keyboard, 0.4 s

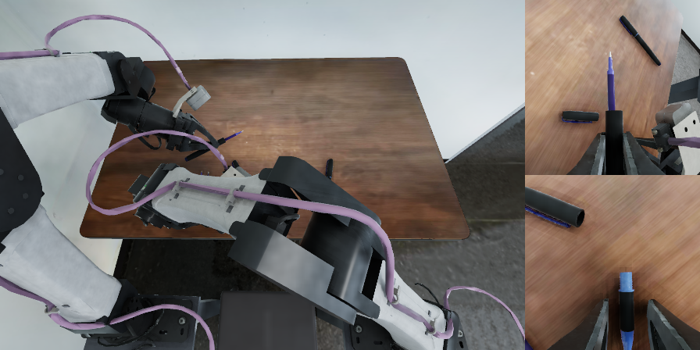R -86 541 192, 34 86 38, 76 -1 -66, 27. L -121 427 292, 81 59 -5, 36 -55 -75, 12. Camera 555, -2 90 44, 100 3 0

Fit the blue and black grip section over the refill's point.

R> r9 q1 l1 x27 L> x12
